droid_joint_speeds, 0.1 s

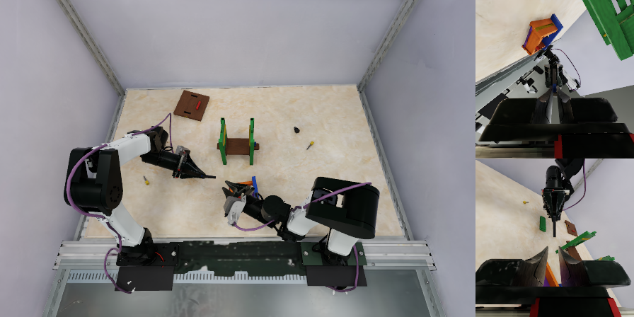R joints 68 100 17 84 9 -41, 193 41 126, 51 86 1, 66 -40 63, 22. L joints -5 102 59 -56 66 -35, 232 122 141, -15 -91 -39, 67 -38 64, 7. Camera -108 -19 862, 48 3 -88, 0 -100 -3

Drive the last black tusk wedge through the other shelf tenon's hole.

[0.27, 0.12, 0.15, -0.06, 0.71, 0.33, 0.75, 0.20, 0.06, 0.45, -0.38, -0.22, -0.29, 1.00]
